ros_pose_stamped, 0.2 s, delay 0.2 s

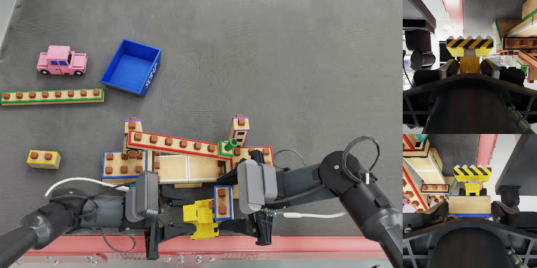R 202 -80 169, 4 75 -67, -100 2 -3, 63. L 197 -10 112, 3 -94 -34, 100 3 0, 31. Camera -6 -4 840, 46 -5 -88, -4 -100 3
right_pose: {position: {x: 0.2016, y: -0.0799, z: 0.1690}, orientation: {x: -0.642, y: 0.649, z: 0.277, w: 0.301}}
right_gripper: {position: 0.0631}
left_pose: {position: {x: 0.1974, y: -0.0098, z: 0.1116}, orientation: {x: 0.570, y: 0.588, z: -0.401, w: 0.411}}
left_gripper: {position: 0.0309}

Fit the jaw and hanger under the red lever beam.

right_pose: {position: {x: 0.2017, y: -0.0745, z: 0.1635}, orientation: {x: -0.636, y: 0.653, z: 0.278, w: 0.302}}
right_gripper: {position: 0.0229}
left_pose: {position: {x: 0.1973, y: -0.0098, z: 0.1116}, orientation: {x: 0.570, y: 0.588, z: -0.401, w: 0.411}}
left_gripper: {position: 0.0000}
